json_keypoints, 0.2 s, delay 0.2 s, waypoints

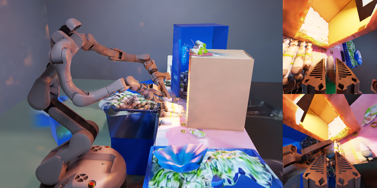R 610 101 154, 69 50 -52, -2 -71 -71, 36. L 653 106 156, 47 -67 -58, -6 -68 73, 46. Camera 637 -1707 850, -10 93 -34, 99 10 0
{"right": {"points": [526.8, 40.5, 216.1, 610.3, 120.7, 173.8, 609.3, 81.0, 134.0]}, "left": {"points": [596.6, 186.3, 225.5, 650.9, 83.9, 180.3, 655.1, 128.4, 132.2]}}

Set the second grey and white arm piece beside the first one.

{"right": {"points": [537.5, 31.3, 205.5, 621.2, 110.1, 162.3, 620.4, 73.6, 125.3]}, "left": {"points": [585.8, 195.2, 236.2, 640.1, 92.4, 191.2, 644.2, 138.5, 141.7]}}
